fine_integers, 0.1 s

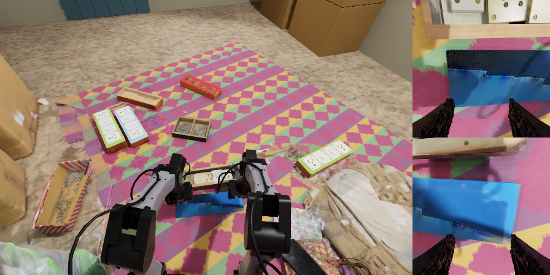R 315 -141 62, 3 18 -98, 14 -98 -17, 59. L 291 83 70, 9 -14 -99, 15 -98 15, 57. Camera -59 -20 881, 65 1 -76, 3 -100 0
31489,-14075,6207,-29592,-2065,-577,5855,29087,8340,6987,29835,2407,1128,5720

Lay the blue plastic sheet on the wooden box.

31497,-14079,6180,-29594,-2062,-564,5822,28456,8455,6504,29733,2198,894,5674
